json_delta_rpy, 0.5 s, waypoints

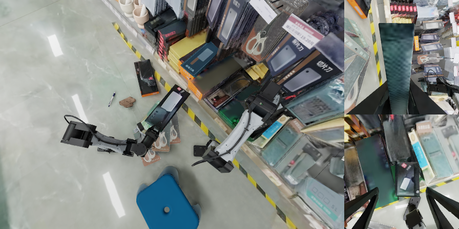R 152 -473 301, 18 -46 -87, -92 -39 1, 98. L 114 1 184, 89 -46 -4, -3 -15 99, 21. Camera -112 -104 964, 35 4 -94, 5 -100 -3

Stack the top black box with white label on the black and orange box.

{"right": {"position": {"x": -0.2, "y": 0.1, "z": 0.0}}, "left": {"position": {"x": 189.2, "y": 62.4, "z": -16.5}, "rotation": {"roll": -7.7, "pitch": 2.1, "yaw": 33.2}, "grip": 0.08}}
